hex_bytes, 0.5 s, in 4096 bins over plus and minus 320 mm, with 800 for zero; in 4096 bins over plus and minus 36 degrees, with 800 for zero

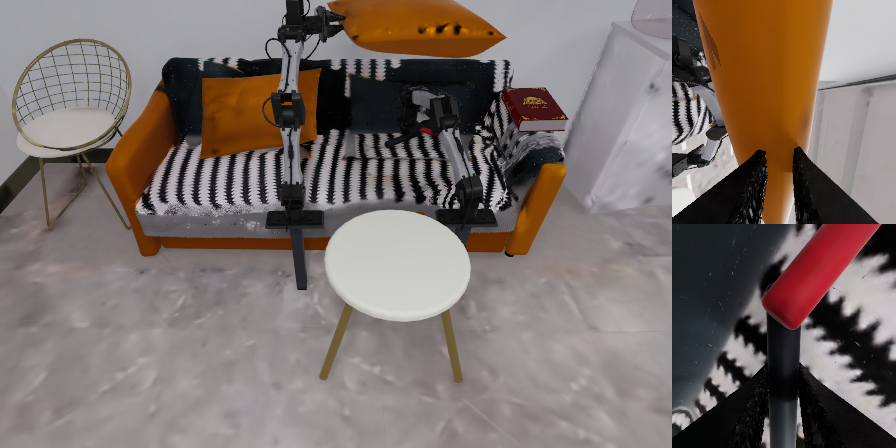R 308 1066 1716, 3 96 28, 57 22 -79, 29. L 26 511 1543, 97 1 24, 0 -100 3, 24. Camera 1459, -1 68 73, 100 1 0

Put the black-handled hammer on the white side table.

77EA0A5D67DB7DE7F5FFF800800800800800800FFF
